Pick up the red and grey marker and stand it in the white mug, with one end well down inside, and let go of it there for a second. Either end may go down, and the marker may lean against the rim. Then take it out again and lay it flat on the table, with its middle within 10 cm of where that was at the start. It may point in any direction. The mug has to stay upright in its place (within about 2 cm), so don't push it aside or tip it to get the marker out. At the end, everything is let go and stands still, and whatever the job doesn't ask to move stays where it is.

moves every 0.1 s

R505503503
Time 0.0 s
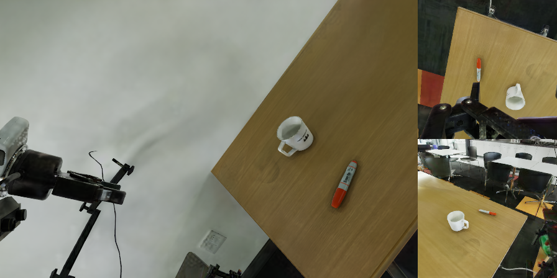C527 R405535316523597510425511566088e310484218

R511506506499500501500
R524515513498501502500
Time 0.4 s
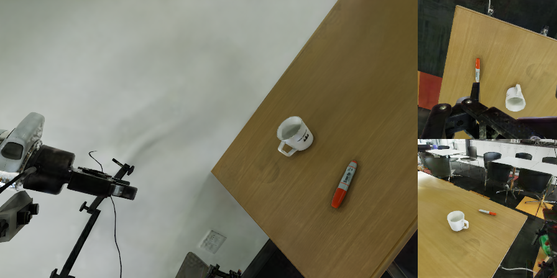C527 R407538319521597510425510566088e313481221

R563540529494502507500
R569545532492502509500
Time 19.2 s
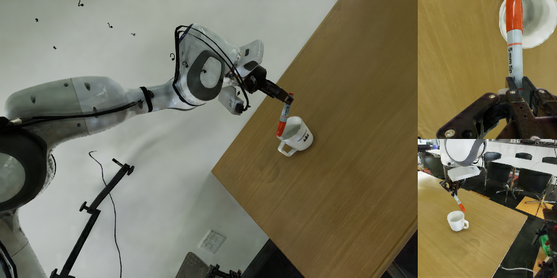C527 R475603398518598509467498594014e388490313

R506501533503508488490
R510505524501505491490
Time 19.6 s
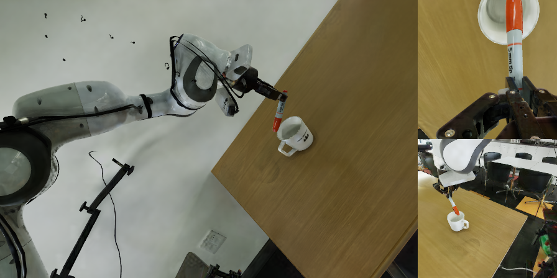C527 R473603405526596510473498596014e384491317

R516504510500501496490
R515503509500500496490
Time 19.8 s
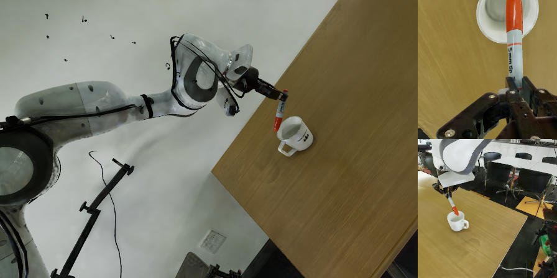C527 R473603405527596510474498596014e385491317

R514502508500500496490
R513503508500499497490
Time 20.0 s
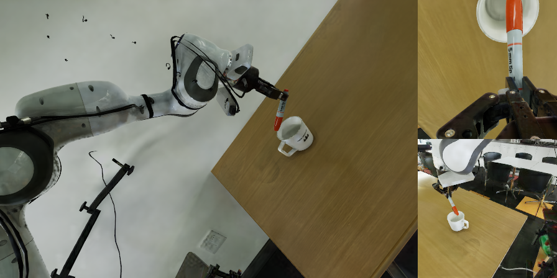C527 R474603405527596510474498597014e385492317

R512503508500499497490
R510503507
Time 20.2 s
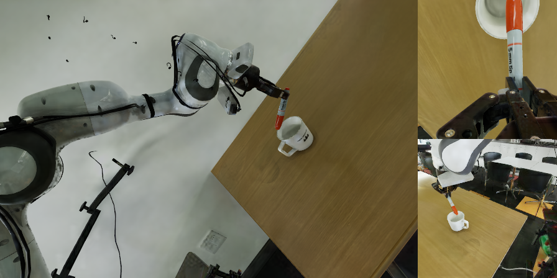C527 R475603406528596510474498596014e385492318

R507503505
R504502503
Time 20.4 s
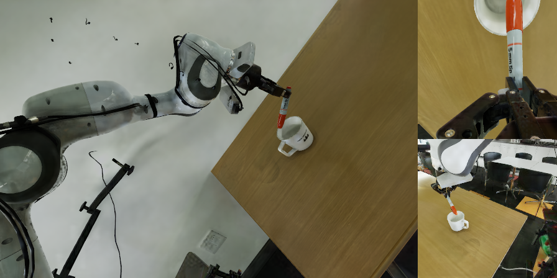C527 R476604407529595510473498596014e385494319

R502500502
hold
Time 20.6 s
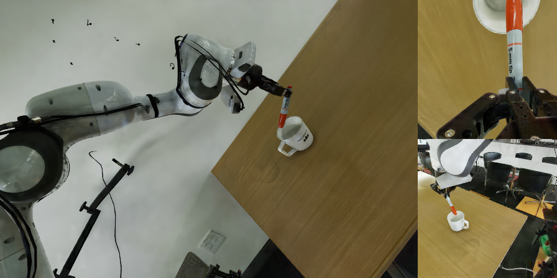C527 R477604408529595510473498596014e386494319

R499498499
R498499498
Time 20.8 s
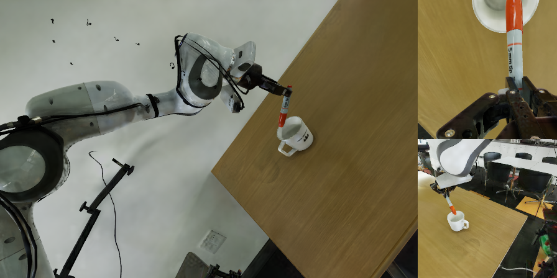C527 R477604408530595510473498596014e386495319

R498499498
R498499498
R498499498
R498499498
R498499498
R498499498
R496503497500501499490
R495506496500501497490
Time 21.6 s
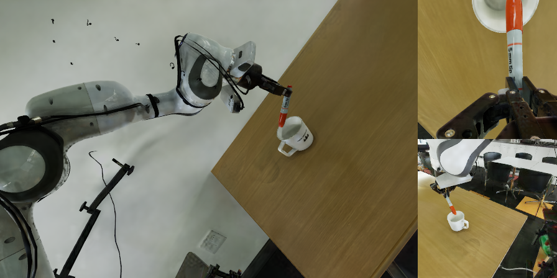C527 R477604408530595510473498596014e385495319

R492514495502500493490
R490522495503500490490
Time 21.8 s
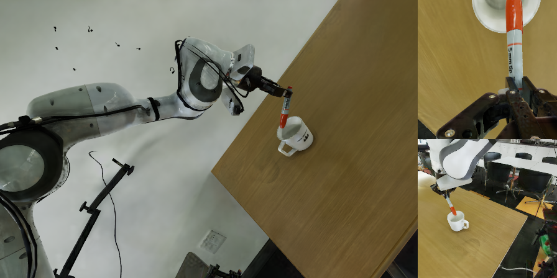C527 R477605408532594510474499596014e385494320

R488529494504499486490
R487533493505500484490
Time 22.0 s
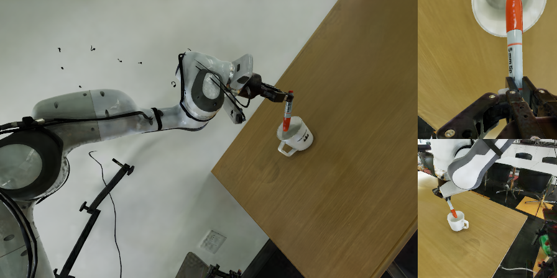C527 R475609407540591512474499596014e381495322

R488533494504500486490
R489532495503499489490
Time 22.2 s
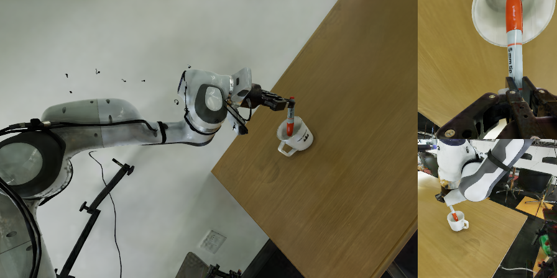C527 R473614406547587514474499596014e377496325

R492527496502499493490
R495523497502499496490
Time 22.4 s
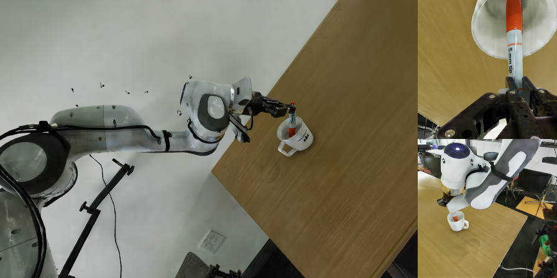C527 R472617406549586514473499596014e375498327

R497518497
R498515497
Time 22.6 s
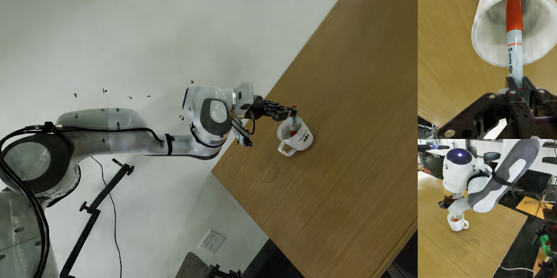C527 R471620406550585515473499596014e374500329

R499510498
R499508499
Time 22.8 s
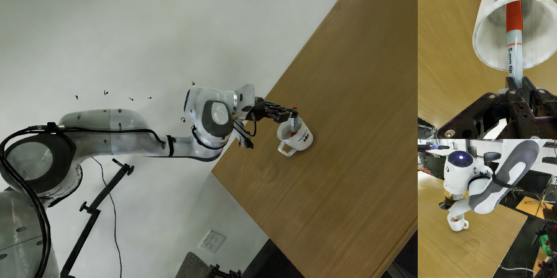C527 R471622405550585515473499596014e374501329

R500505499
R500504499
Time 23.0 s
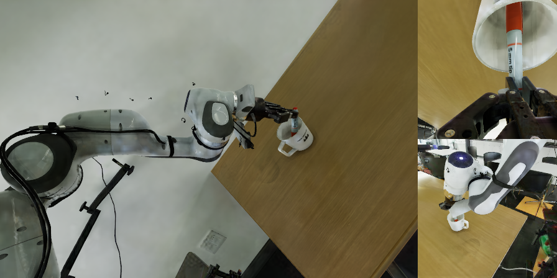C527 R471622405550585515473499596014e374501329

R500504499
R500504499
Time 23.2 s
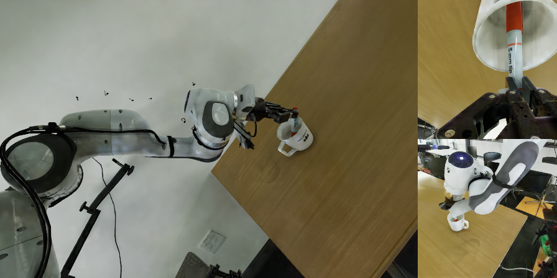C527 R471622405550585515473498596014e374501329

R500504499500500500535
R500503500500500500535
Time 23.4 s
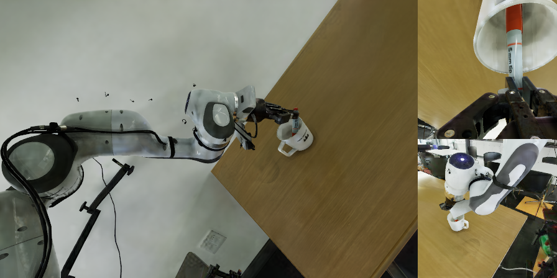C527 R471623405550585515473498596014e374501330

R500501500500500500534
R500500501500500500524
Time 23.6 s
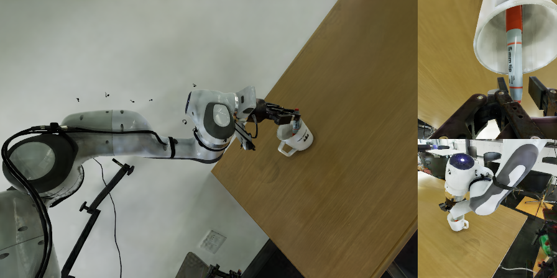C527 R470623405550585516473498596038e374501330

R501502500500500500514
R502504500500500500505
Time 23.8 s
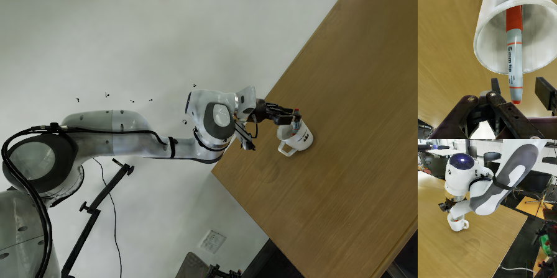C527 R470623405550585516473498596048e374501330

R502504500
R502503500
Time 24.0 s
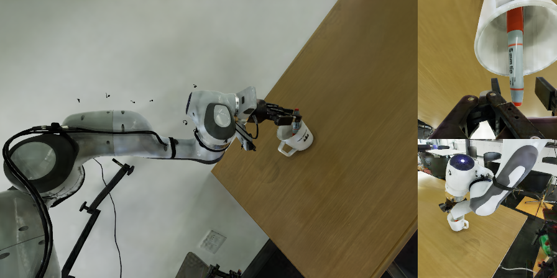C527 R471624405550585515473499596048e374502330

R502502501
R502501501
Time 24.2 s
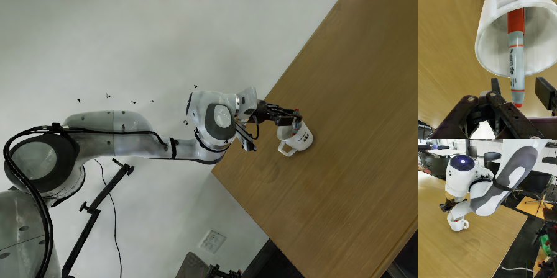C527 R471624405550585515473499596048e374502330

R501500501
R501500502
R501500501
R502500501
R501500501
R501500501
R501500501
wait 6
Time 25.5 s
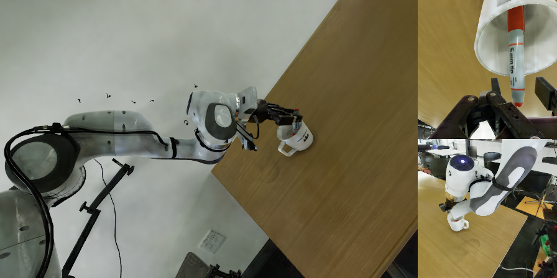C527 R471624405551585516473499596048e374502330

R500500501500500500460
R500500501500500500460
